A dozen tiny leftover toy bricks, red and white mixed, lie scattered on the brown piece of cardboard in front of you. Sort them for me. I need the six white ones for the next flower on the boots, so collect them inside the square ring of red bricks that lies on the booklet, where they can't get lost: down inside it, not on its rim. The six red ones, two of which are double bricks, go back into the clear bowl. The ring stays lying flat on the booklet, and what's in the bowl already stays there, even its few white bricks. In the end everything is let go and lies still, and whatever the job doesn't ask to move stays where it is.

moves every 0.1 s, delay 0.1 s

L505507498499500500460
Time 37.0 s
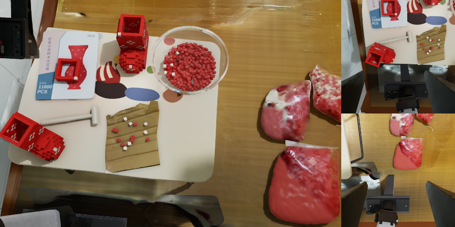C571 R569604303504588546600499493087 L432605313502589546600501494087

L510514496498501499460
L523527491497502499460
L532534486498502500472
L538542481497502501481
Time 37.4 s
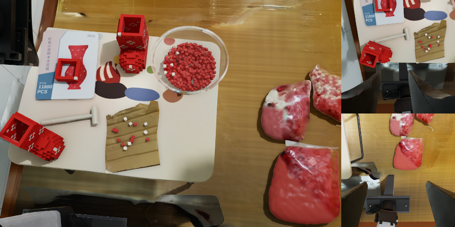C571 R569604303504588546600499493087 L436614312504591540600500491033

L538547480496500501494
L537551481495499501500
L536553482495498501500
L535554483495498501500
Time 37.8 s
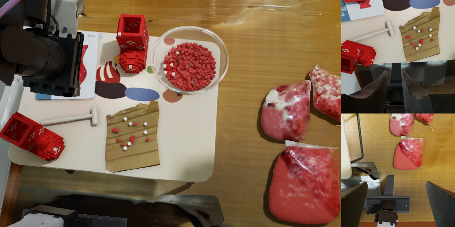C571 R569604303504588546600499493087 L450633306505594533599500485021

L534554483496497501500
L531555485496497501500
L529558485496497501500
L522556489496497502500
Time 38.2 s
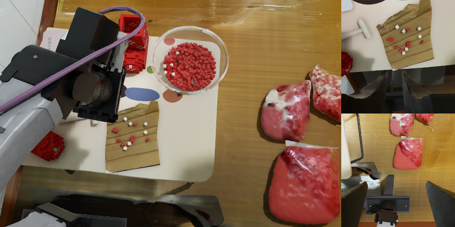C571 R569604303504588546600499493087 L462653301505596528598500482021

L516554490496497502500
L508539495498497501500
L503527496
L501512499
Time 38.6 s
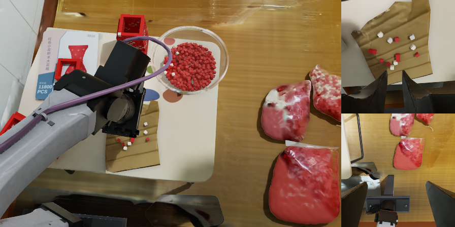C571 R569604303504588546600499493087 L467670298503597524599501483021

L501504500
L502501501
L502501502
L502500501
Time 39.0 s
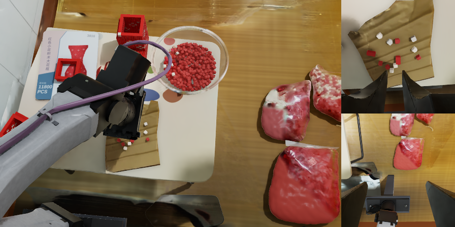C571 R569604303504588546600499493087 L467672298503597523599501484021

L502500501
hold
hold
hold
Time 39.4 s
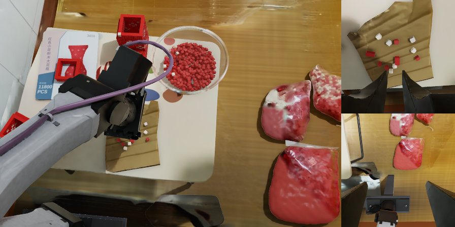C571 R569604303504588546600499493087 L467672298503597524599501484021

hold
hold
L502505501
L504510501
L503517499
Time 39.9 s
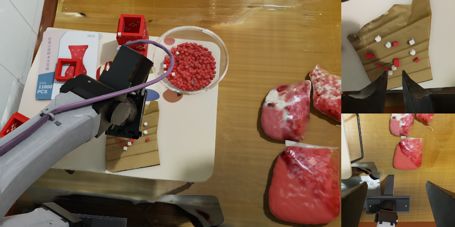C571 R569604303504588546600499493087 L468673299503597525599501484021

L501520498
L498517498
L497513498
L498507499
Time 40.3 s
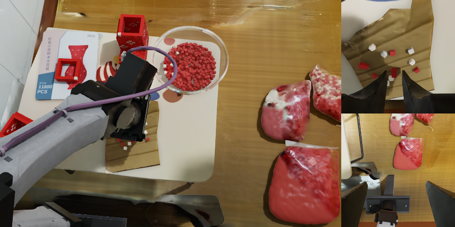C571 R569604303504588546600499493087 L469679299503597525599501484021

L498503499
hold
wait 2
L500497502502500499500
L501493504503500498500
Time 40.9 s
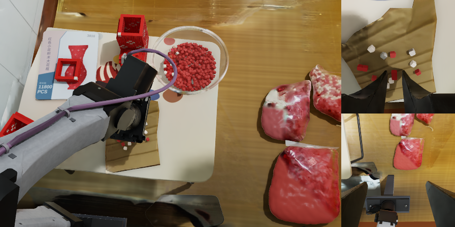C571 R569604303504588546600499493087 L468681298503597524599501484021

L499496500502500500500
L498498496500500501500
L498500497
L499501498
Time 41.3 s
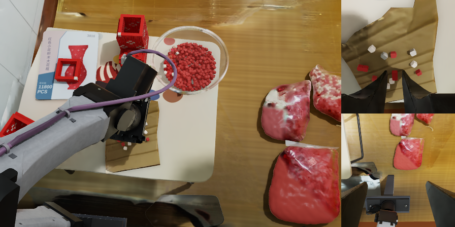C571 R569604303504588546600499493087 L468681298502597525599502484021

L499501498
L499500498
L499500497
L499500498
L499500498
L499500498
L499500498
L499500498
L500500498
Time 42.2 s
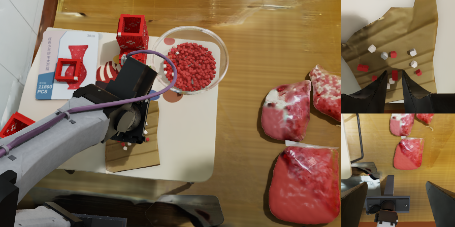C571 R569604303504588546600499493087 L468681298502597525599502485021

hold
hold
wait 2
L500500499499500499485
L500500499500500499485
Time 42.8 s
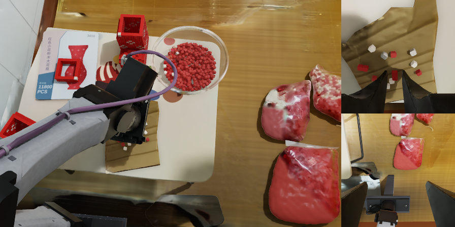C571 R569604303504589546600499493087 L468681298502597525599502484017

L500497501501500499493
L500495502502500499500
L502488506505500497500
L505481510508500495500
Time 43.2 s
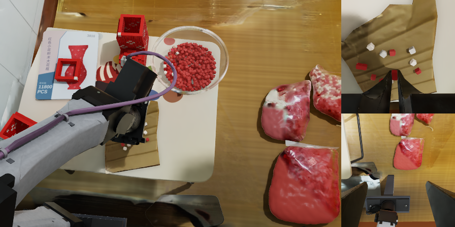C571 R569604303504589546600499493087 L468681297502597525599502484008

L510466518507500496500
L514455522505501497500
L530449544505502497500
L545448564506503496500
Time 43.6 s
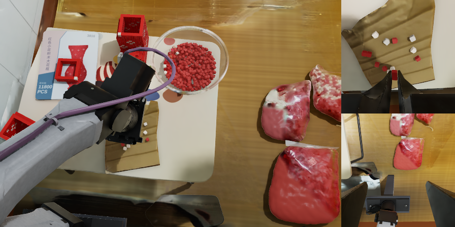C571 R569604303504589546600499493087 L469673298502597525599502484008

L553462572504503498500
L554475571502503499500
L554488572501503499500
L554496573501503499500
